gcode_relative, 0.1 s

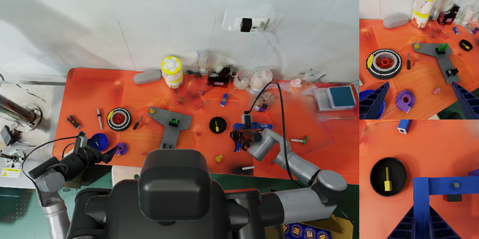R 347 -324 71, 46 14 -88, 1 -99 -15, 20. L 280 275 205, 67 -56 -49, -48 -83 29, 103. Camera 41 -34 1244, 31 0 -95, -1 -100 0

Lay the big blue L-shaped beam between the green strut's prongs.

T1 G91 G1 X4.5 Y17.1 Z14.2 A2.6 B1.9 C-2.3 S0.0
